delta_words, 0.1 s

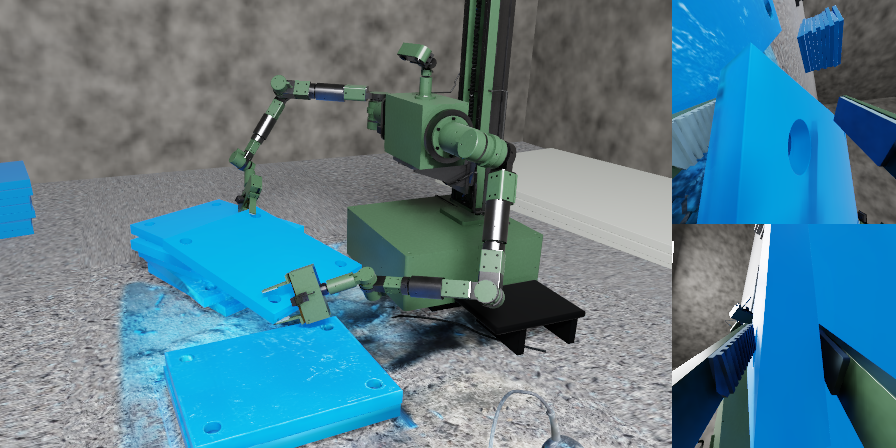R -315 716 2042, 10 41 -90, -42 84 34, 50. L -182 800 1509, -94 33 -1, -33 -91 25, 86. Camera 965, 0 34 94, 100 0 0

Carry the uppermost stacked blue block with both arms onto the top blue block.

R down 2 tipaway 0 open 15 L up 1 tipaway 0
